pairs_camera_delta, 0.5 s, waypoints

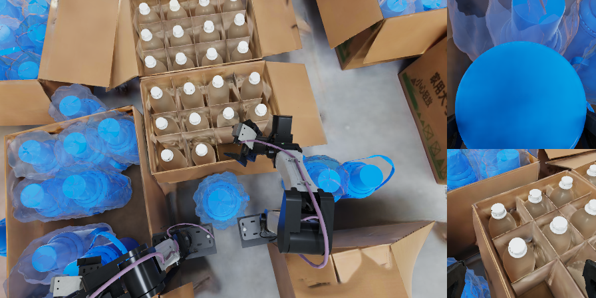R 28 -27 859, -84 -14 52, 30 -93 23, 89. L -459 414 835, -65 12 75, 1 -99 17, 85. Camera 1397, 0 -22 -97

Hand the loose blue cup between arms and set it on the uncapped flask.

R: grip=+1 | L: position x=-12 y=+13 z=-9 rotation rx=-3.1 ry=-3.2 rz=-0.3 grip=-41
